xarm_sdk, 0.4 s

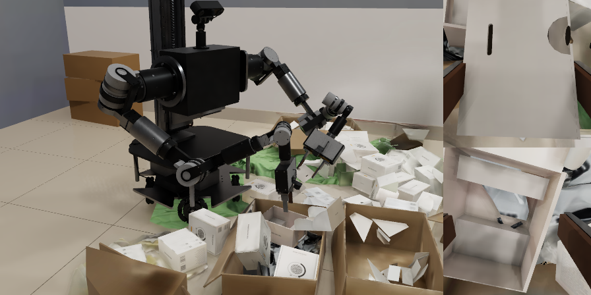R 599 -88 235, 11 4 -99, 33 -94 0, 66. L 566 91 303, -23 -60 -77, -94 -7 34, 63. Base. Camera 1302 -1249 947, -63 70 -34, 75 67 0
right.set_servo_cartesian([599.0, -87.6, 234.9, -179.9, -6.6, 19.4])
right.set_gripper_position(761)
left.set_servo_cartesian([566.4, 91.1, 303.2, 156.3, -33.3, -72.3])
left.set_gripper_position(723)
base.move(0.0, 0.0, 0.0)

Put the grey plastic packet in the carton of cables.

right.set_servo_cartesian([600.2, -83.3, 215.1, -179.8, -7.0, 20.9])
right.set_gripper_position(763)
left.set_servo_cartesian([566.6, 91.0, 303.1, 156.3, -33.2, -72.3])
left.set_gripper_position(660)
